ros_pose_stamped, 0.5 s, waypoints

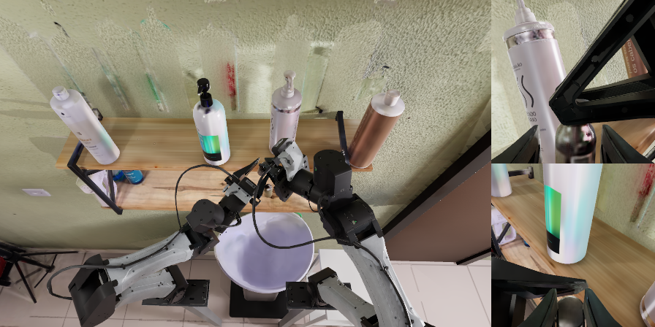R 230 -48 420, 63 73 -29, 77 -63 8, 19. L 241 -39 389, 70 -63 34, -58 -78 -24, 42. Camera -144 -17 990, 55 3 -83, 2 -100 -2
right_pose: {position: {x: 0.2298, y: -0.0475, z: 0.4205}, orientation: {x: -0.714, y: -0.364, z: -0.554, w: 0.226}}
right_gripper: {position: 0.0189}
left_pose: {position: {x: 0.2412, y: -0.0388, z: 0.3885}, orientation: {x: 0.505, y: -0.274, z: 0.796, w: 0.191}}
left_gripper: {position: 0.0417}

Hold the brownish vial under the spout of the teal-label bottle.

right_pose: {position: {x: 0.2298, y: -0.0474, z: 0.4207}, orientation: {x: -0.714, y: -0.365, z: -0.554, w: 0.225}}
right_gripper: {position: 0.0126}
left_gripper: {position: 0.0208}
